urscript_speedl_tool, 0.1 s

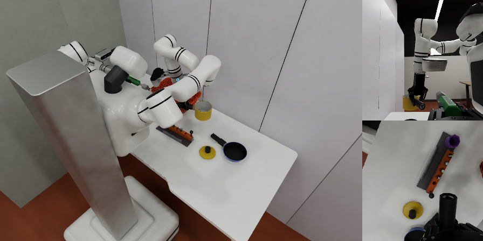R 28 777 856, 26 96 -5, 16 0 99, 26. L -250 703 973, 78 -11 -61, -61 2 -79, 28. Camera 1027, 0 72 70, 100 0 0

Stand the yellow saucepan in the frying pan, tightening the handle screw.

speedl(in_tool([0.028, -0.015, -0.049, 0.00, 0.02, 0.11]), a=5) # right
rq_move(255) # right
speedl(in_tool([0.000, 0.000, 0.000, 0.00, 0.00, 0.00]), a=5) # left
rq_move(253) # left
